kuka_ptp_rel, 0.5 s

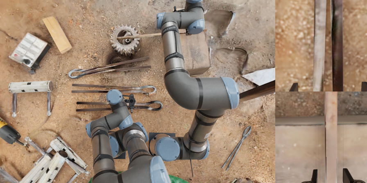R joints -87 -121 -78 -72 82 -90, 693 -286 178, 0 -14 -99, 100 5 -1, 39. L joints -65 -70 -160 -40 90 113, 241 116 33, -1 0 -100, -100 -4 1, 87. Camera 77 -3 1245, 21 1 -98, 3 -100 0

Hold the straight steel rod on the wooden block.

R: PTP_REL {A1 0.05, A2 -0.34, A3 -0.12, A4 0.36, A5 0.00, A6 0.05}
R: GRIP(33.7)
